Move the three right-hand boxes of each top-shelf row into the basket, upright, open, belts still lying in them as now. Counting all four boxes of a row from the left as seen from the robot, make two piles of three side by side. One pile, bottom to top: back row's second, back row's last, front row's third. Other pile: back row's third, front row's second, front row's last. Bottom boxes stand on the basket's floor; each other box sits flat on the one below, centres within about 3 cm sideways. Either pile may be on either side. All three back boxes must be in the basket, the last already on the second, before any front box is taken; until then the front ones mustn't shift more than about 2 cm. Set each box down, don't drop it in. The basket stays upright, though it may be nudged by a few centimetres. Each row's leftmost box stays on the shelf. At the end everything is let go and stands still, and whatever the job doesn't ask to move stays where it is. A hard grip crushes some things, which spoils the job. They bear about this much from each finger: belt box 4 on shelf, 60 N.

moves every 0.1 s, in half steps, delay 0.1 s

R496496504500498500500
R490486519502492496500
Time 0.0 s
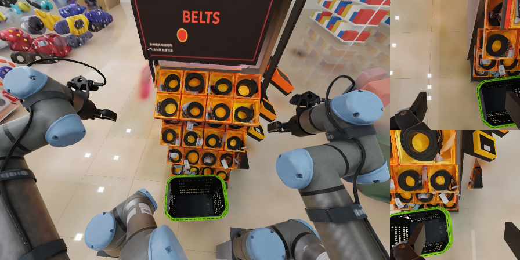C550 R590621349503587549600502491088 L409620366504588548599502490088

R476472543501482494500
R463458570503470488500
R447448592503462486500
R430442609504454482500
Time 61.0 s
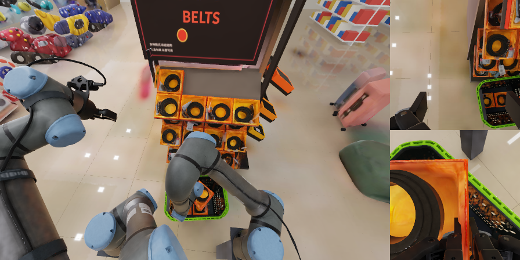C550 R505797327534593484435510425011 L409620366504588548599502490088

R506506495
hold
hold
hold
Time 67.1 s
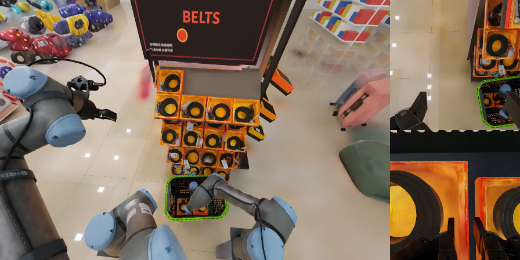C550 R505918350501595469400500496024 L409620366504588548599502490088

R498476502
R498456502
R498442502
R500412500
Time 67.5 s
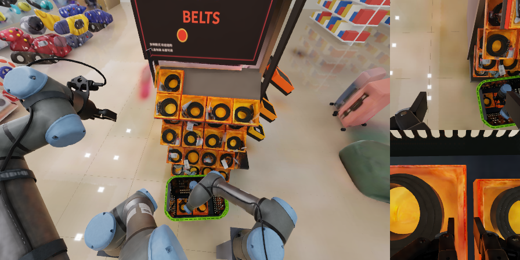C550 R505911350501595469400500496024 L409620366504588548599502490088

R498392502
R498376502
R496376504
R498378502
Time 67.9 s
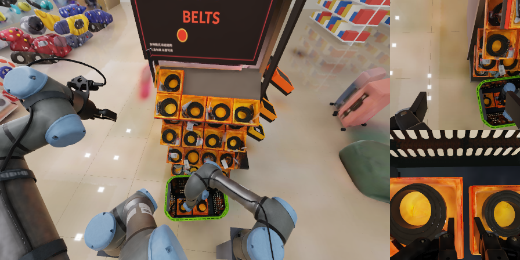C550 R505890350501595469400500496024 L409620366504588548599502490088

R498378504
R496378504
R496378504
R497378506
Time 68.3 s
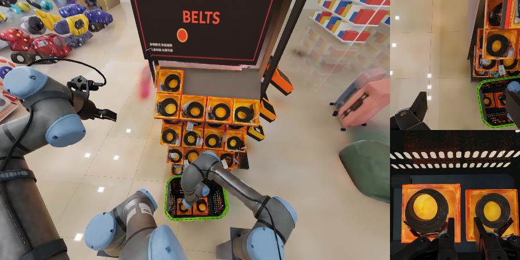C550 R504869350501595469400500496024 L409620366504588548599502490088

R497376506
R495376507
R495378507
R495378507
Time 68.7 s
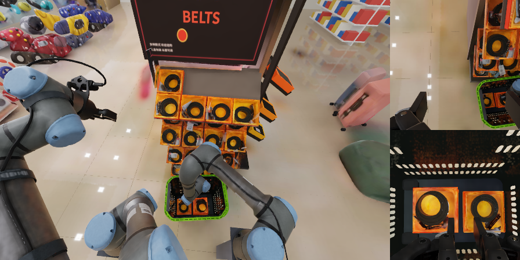C550 R504849351501595469400500496024 L409620366504588548599502490088

R495378507
R495378507
R495378507
R497378506
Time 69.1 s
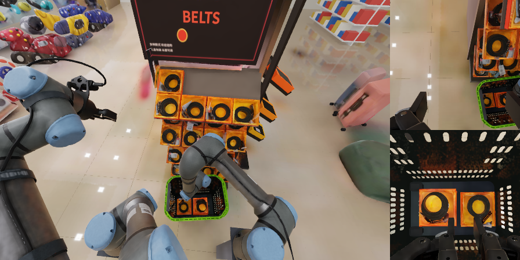C550 R502827352501595469400500496024 L409620366504588548599502490088

R497378506
R497388506
R497400506
R496426504
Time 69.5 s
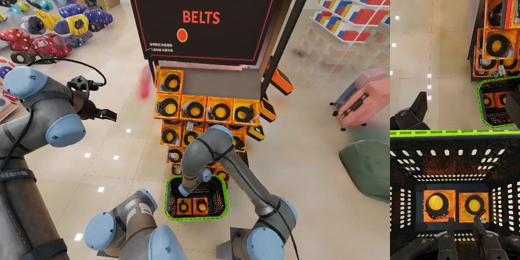C550 R501804353501595469400500496024 L409620366504588548599502490088

R498442504
R500472502
R502486500
hold
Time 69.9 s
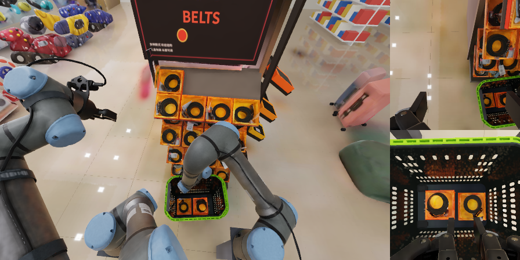C550 R501797354501595469400500496024 L409620366504588548599502490088

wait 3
R500470502502494498500
R496440502504490496500
R494398501505482493500
R494380501507480493500
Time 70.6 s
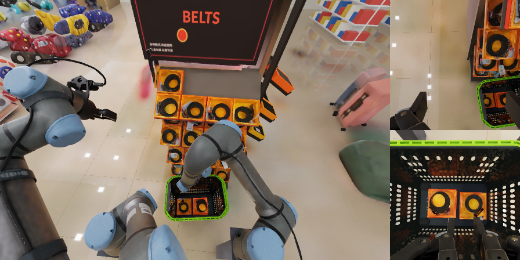C550 R501790354504596471400502492024 L409620366504588548599502490088

R494366501507476493500
R494368501509476491500
R492368501509474491500
R494368501509472491500
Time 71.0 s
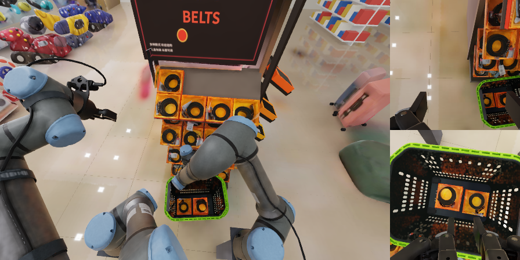C550 R500764354514597478403509476024 L409620366504588548599502490088

R494368503509472491500
R494368501509470489500
R492368501509470489500
R492368503509470491500
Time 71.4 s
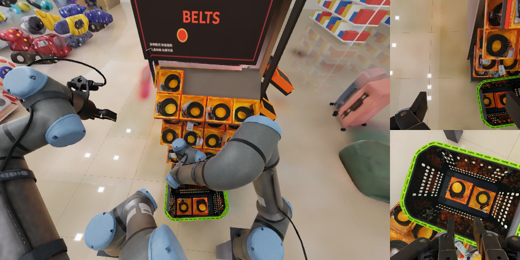C550 R499743355522596486409515462024 L409620366504588548599502490088

R492368503509470491500
R492368503511470491500
R490366501511470489500
R492366503511470489500
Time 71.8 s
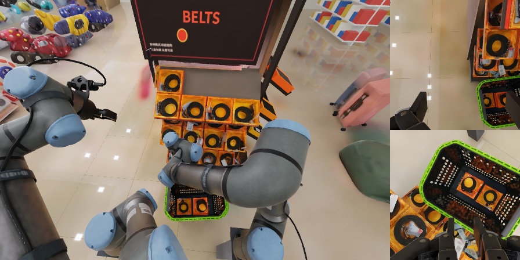C550 R497716355531595498420525445024 L409620366504588548599502490088

R493368507509468489500
R495368511509468491500
R496370520511468491500
R497370528511470489500
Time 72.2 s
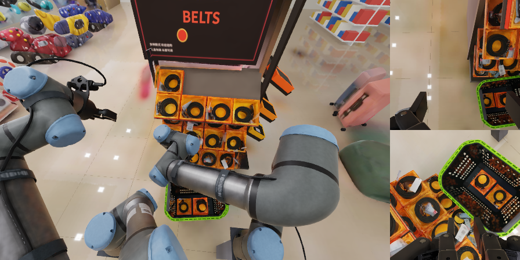C550 R496692357536593511434533432024 L409620366504588548599502490088

R498376544511470489500
R499378554509470489500
R503388570509470491500
R506394580509470491500
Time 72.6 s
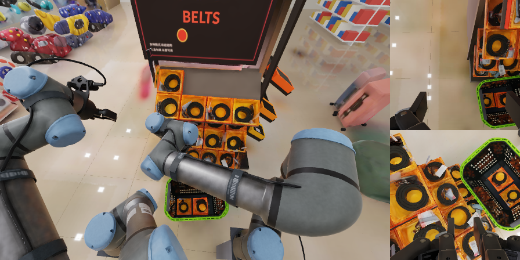C550 R496672365539589522449541424024 L409620366504588548599502490088

R511406591511472491500
R512410599511472489500
R513422607509472489500
R511426611507472489500
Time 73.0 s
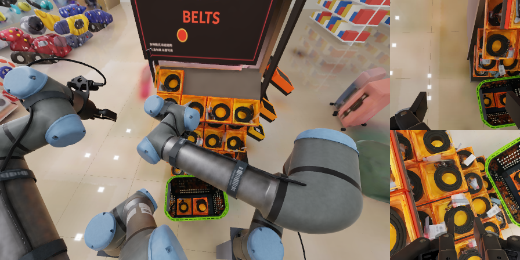C550 R498653384539585537468550419024 L409620366504588548599502490088

R513432611507474491500
R513432613509476491500
R513434613507478491500
R511432613507478491500
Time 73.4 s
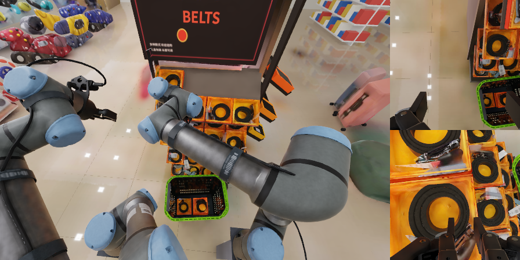C550 R500640404537580547484555418024 L409620366504588548599502490088

R510442598504486496500
R510452581504492498500
R505468556
R504478540
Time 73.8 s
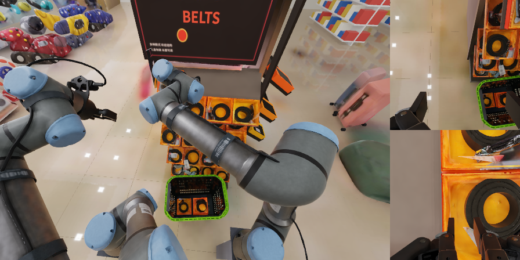C550 R502631419535579551490557418024 L409620366504588548599502490088

R502490518
R501498508
hold
hold
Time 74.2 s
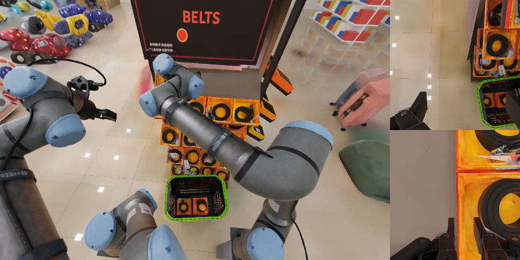C550 R502629422535578551491557419024 L409620366504588548599502490088

hold
R501512508
R501518514
R504524520
R502520516
R502520516
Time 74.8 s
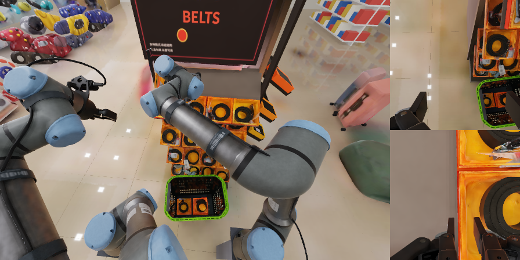C550 R503632425535578551491557419024 L409620366504588548599502490088

R501512510
R503512510
R501514508
R501516510
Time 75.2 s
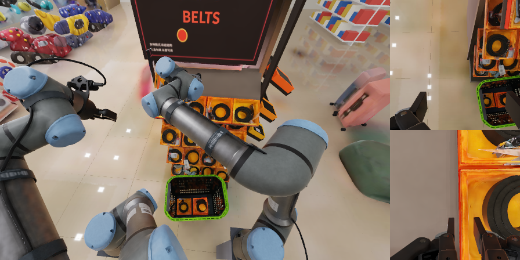C550 R503634427535578551491557419024 L409620366504588548599502490088

R501512506
R501510506
R501512506
R501512508
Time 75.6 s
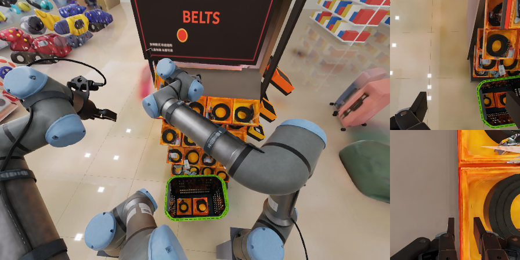C550 R503636428535578551491557419024 L409620366504588548599502490088

R501512506
R501510506
R500508504
R502506504
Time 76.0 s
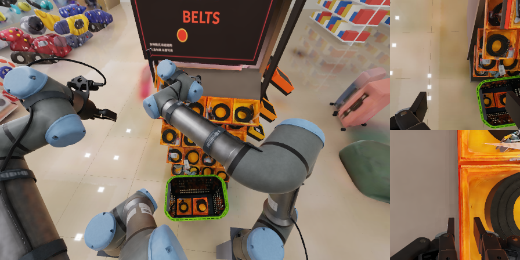C550 R503637429535578551491557419024 L409620366504588548599502490088

R500506502
R500508504
R500508504
R500508504
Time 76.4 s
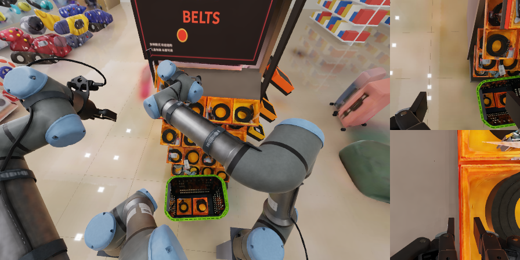C550 R503638430535578551491557419024 L409620366504588548599502490088

R500506504
R500506504
R500506504
R500506502
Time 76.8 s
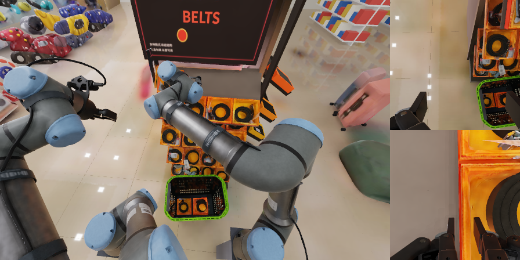C550 R503639430535578551491557419024 L409620366504588548599502490088

R500506502
R500508504
R500506504
R500506504
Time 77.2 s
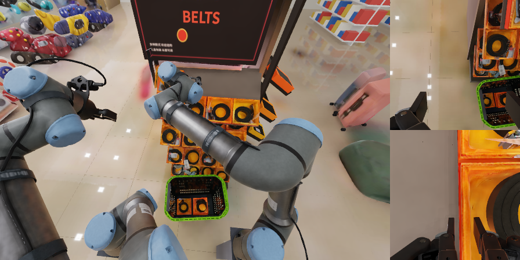C550 R503640431535578551491557418024 L409620366504588548599502490088

hold
hold
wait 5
R500498502498500500477
R500496504498500500477
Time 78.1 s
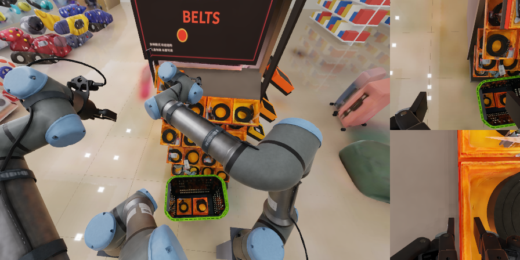C550 R503641431535579551491557418023 L409620366504588548599502490088

R500490500500500500478
R499486494502500500490
R498472484502500500490
R496460476500500500490
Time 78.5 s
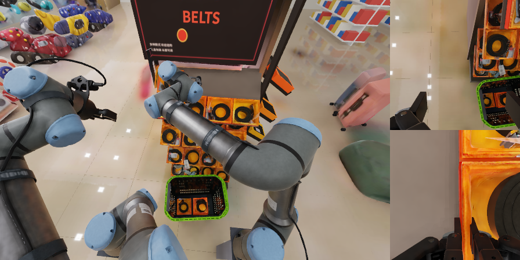C550 R503639431535579551491557418011 L409620366504588548599502490088

R495444466
R494436460
R494436458
R494440462
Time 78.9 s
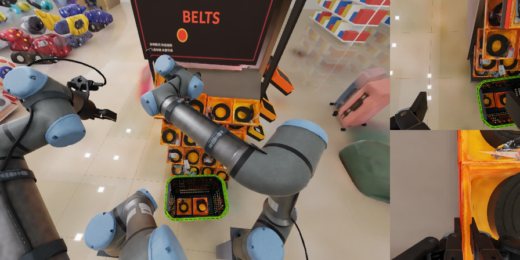C550 R502630424536579550491556418011 L409620366504588548599502490088

R496462478
R499478490
R500494500
R500494500
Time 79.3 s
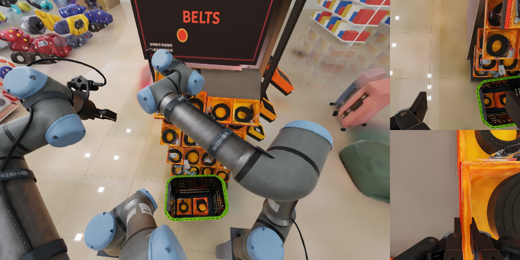C550 R502625421535579550491556418011 L409620366504588548599502490088

R500494500
R500494500
R500496500
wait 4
R499506486498500502490
R495522448493500509490
R490548396486502517490
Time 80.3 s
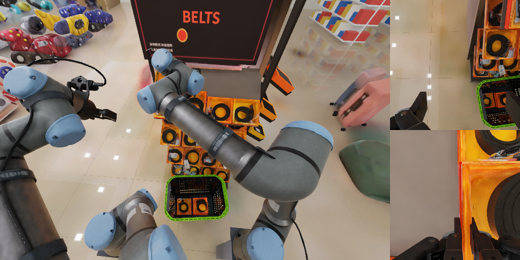C550 R502625420535579550490556418011 L409620366504588548599502490088

R489570350480506526490
R494584320475508529490
R503590309473510529490
R511588320472510525490
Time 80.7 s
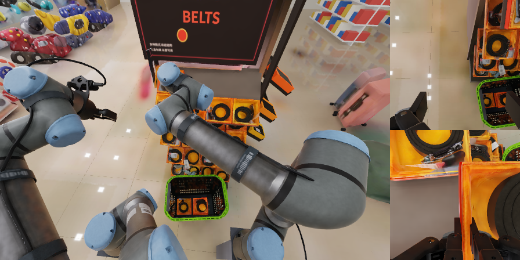C550 R501638393524589538480543412011 L409620366504588548599502490088

R514574352478508518490
R511550403485506512490
R506524455492502505490
R501508490
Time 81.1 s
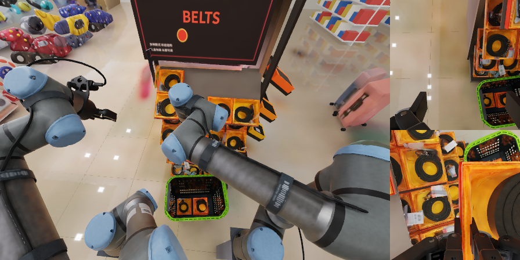C550 R503650368515596525471529409011 L409620366504588548599502490088

hold
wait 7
R496508502
R489536507500506500490
R477576516498512500490
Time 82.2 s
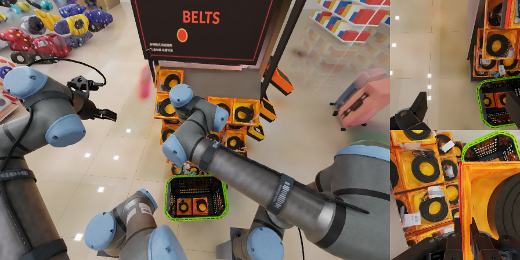C550 R502651368515596525471528408011 L409620366504588548599502490088

R472620523496518500490
R470658527492522501490
R474692525492528501490
R486720517490532501490
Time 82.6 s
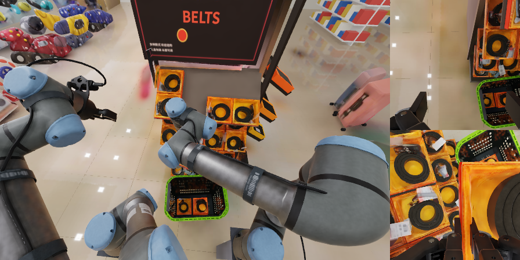C550 R497678373517597519459524412011 L409620366504588548599502490088

R501740506492536501490
R521754490490538499490
R541760472490540497490
R564756454490542497490
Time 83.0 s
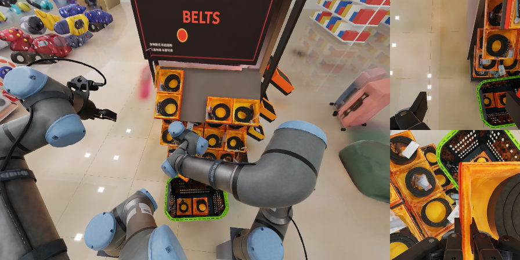C550 R499723372521597508440520423011 L409620366504588548599502490088

R582744438492542497490
R597724420491542495490
R607702407489540493490
R613674399491540493490
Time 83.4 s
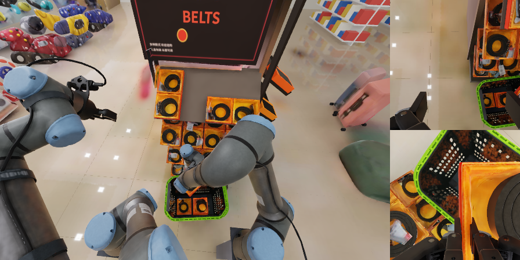C550 R516765359525597497422518440011 L409620366504588548599502490088

R613646399493536495490
R605616401493534495490
R594590410493528495490
R577566422495524494490
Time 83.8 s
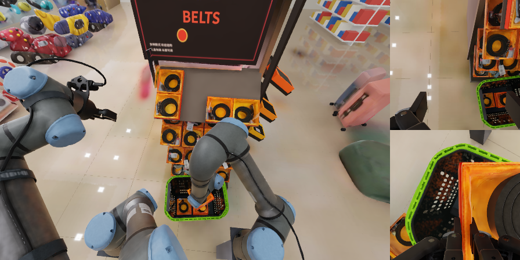C550 R535788341526596487411518458011 L409620366504588548599502490088

R558544440498516496490
R535524462498512498490
R516510482
R506502495
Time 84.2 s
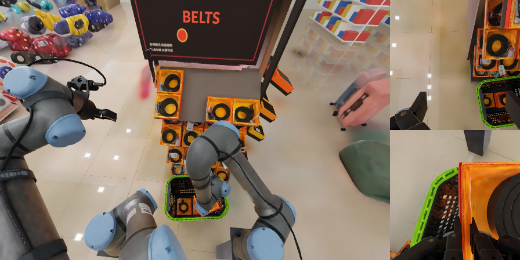C550 R542793333527595484409519464011 L409620366504588548599502490088

hold
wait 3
R496504502
R485518510
R470538521500502502490
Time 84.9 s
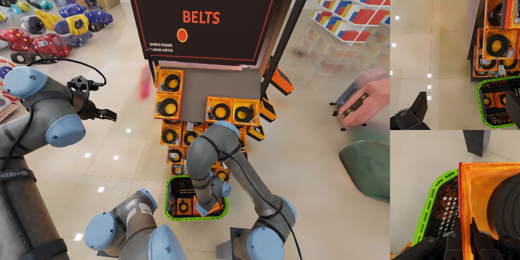C550 R542794334526595483408519465011 L409620366504588548599502490088

R453560531500504502490
R442578540498506504490
R430598547498508504490
R423616552498510504490
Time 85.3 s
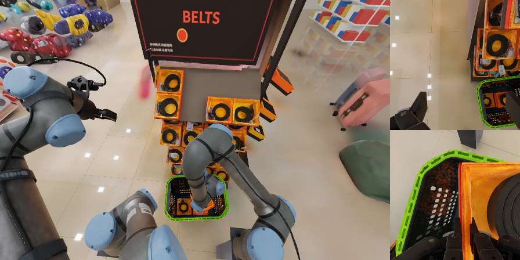C550 R532807341524595482407517468011 L409620366504588548599502490088

R419632552498512504490
R417644550499510506490
R418654548499512506490
R422662544499512506490
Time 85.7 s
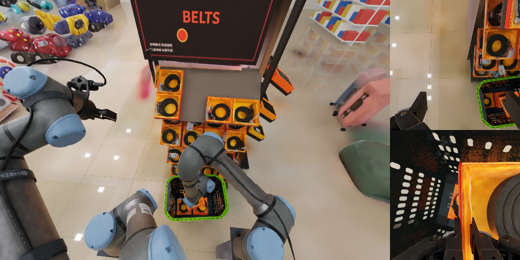C550 R517833350519596480404514474011 L409620366504588548599502490088

R425668537499512506490
R434670527497512508490
R442668520497512508490
R453664511497514506490
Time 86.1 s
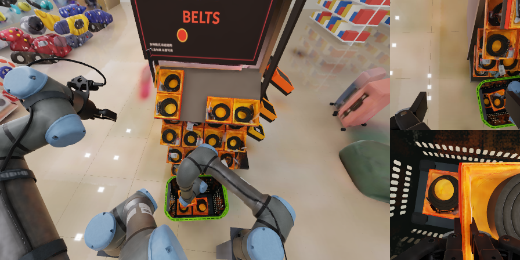C550 R505859356514597478402509480011 L409620366504588548599502490088

R460658504497512506490
R469650495497512506490
R477638490497510506490
R486624483498510504490
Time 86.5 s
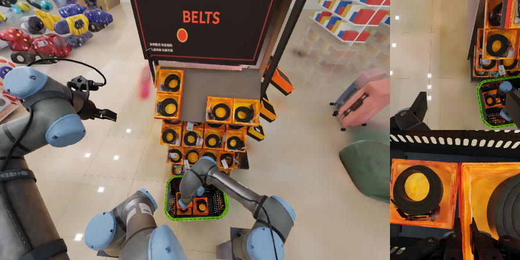C550 R498887357508597475401505488011 L409620366504588548599502490088

R494610478498510504490
R498594476498508504490
R500578480496508504490
R502560482496506502490
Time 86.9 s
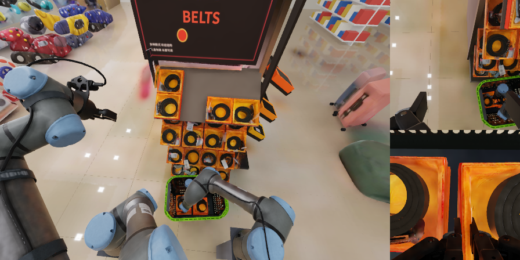C550 R497908354503596474400501494011 L409620366504588548599502490088

R502544484
R505526487
R501512494
R502504498
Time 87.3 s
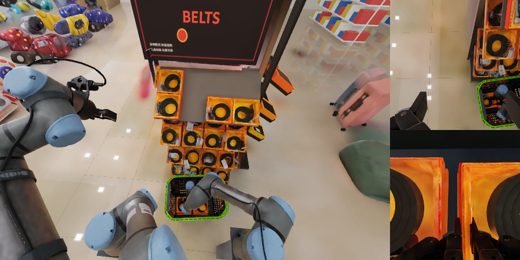C550 R497914352502596473400501496011 L409620366504588548599502490088

hold
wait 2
R500502498
R500504498
R500506500
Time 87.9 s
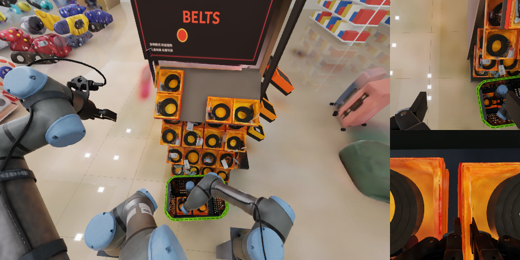C550 R497915351502596473400501496011 L409620366504588548599502490088

R500506500
R500506500
R500506500
R500506500
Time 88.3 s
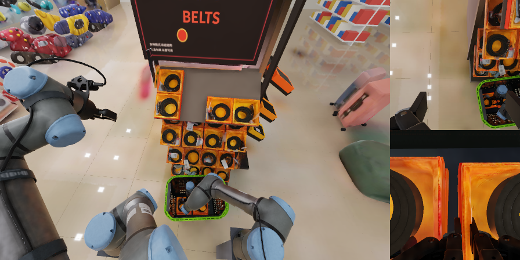C550 R497916351502596473400501496011 L409620366504588548599502490088

R500506500
R500506500
R500506500
R500506500
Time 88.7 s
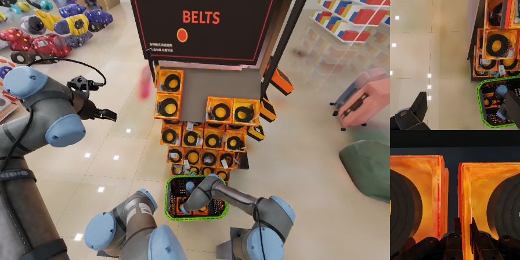C550 R497917352502596473400501496011 L409620366504588548599502490088

R500506500
R500504500
R500504500
R500506498
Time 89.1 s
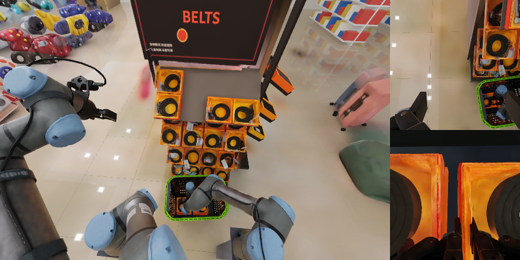C550 R497917352502596473400501496011 L409620366504588548599502490088

R500506500
R500504500
hold
hold
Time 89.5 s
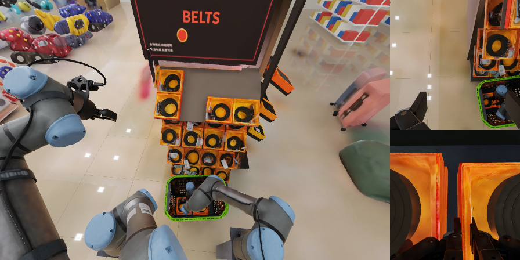C550 R497918352502596473400501496011 L409620366504588548599502490088

hold
hold
R502500498500500502514
R500498498500500502514
R500498500500500502514
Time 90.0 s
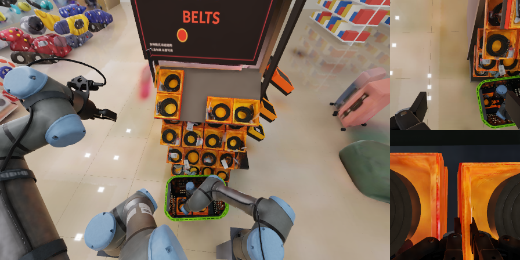C550 R498918351501596473400500496018 L409620366504588548599502490088

R498496502500500500505
R498494504
R498492502
R498484502
